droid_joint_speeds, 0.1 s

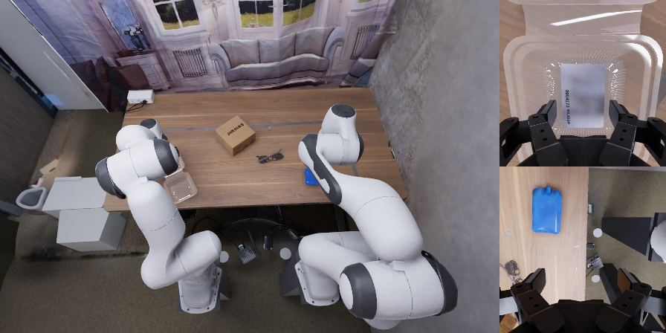R joints 0 -39 0 -154 0 112 44, 323 -250 300, -5 2 -100, -100 -1 5, 85. L joints 23 29 -5 -123 5 152 124, 538 424 26, 0 0 -100, -43 90 0, 62. Camera -166 43 1245, 48 -2 -88, -6 -100 0

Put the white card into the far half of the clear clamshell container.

[0.00, 0.00, 0.00, 0.00, 0.00, 0.00, 0.00, 0.00, 0.03, -0.29, -0.04, -0.03, -0.05, -0.26, 0.03, 0.27]
